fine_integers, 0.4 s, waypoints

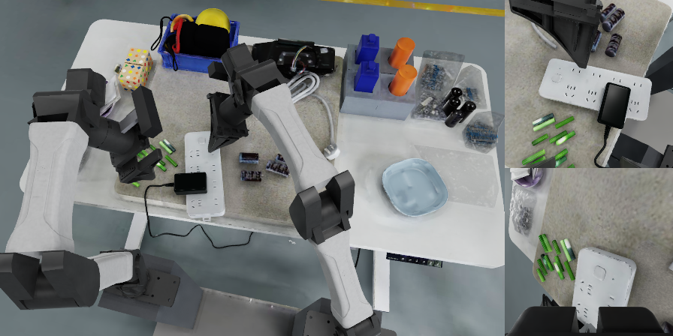R 303 137 127, -14 58 -80, 40 -71 -58, 0. L 222 253 165, 29 -49 -82, -84 -54 2, 73. Camera -59 -45 873, 41 10 -91, 23 -97 0
30313,13726,12685,-24346,-5707,-7,0,22158,25340,16458,24101,-13098,7325,7339

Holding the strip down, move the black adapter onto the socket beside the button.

29736,13494,13443,-24147,-5567,267,0,21051,20090,16110,22256,-15497,6676,7339
